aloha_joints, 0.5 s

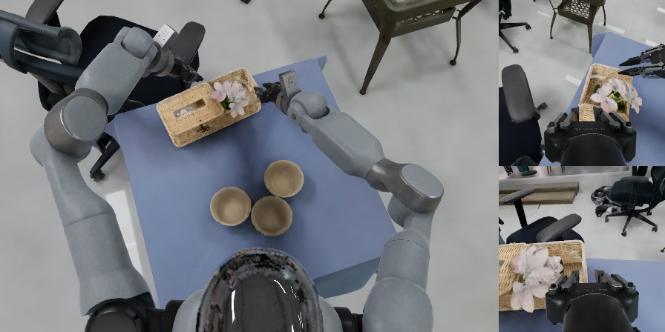R joints -4 72 -50 58 77 -27 8, 748 12 93, 64 43 -64, 49 -87 -9, 29. L joints 146 64 -63 -48 -104 24 38, 731 194 169, 34 -39 -85, -70 -72 5, 27. Camera -28 8 1307, 38 2 -92, 4 -100 -1
[2.541, 1.118, -1.095, -0.839, -1.818, 0.425, 0.662, 0.27, -0.075, 1.257, -0.872, 1.011, 1.343, -0.468, 0.145, 0.28]

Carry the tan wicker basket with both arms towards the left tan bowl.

[2.541, 1.118, -1.095, -0.839, -1.818, 0.425, 0.662, 0.26, -0.070, 1.301, -0.891, 0.938, 1.334, -0.449, 0.117, 0.28]
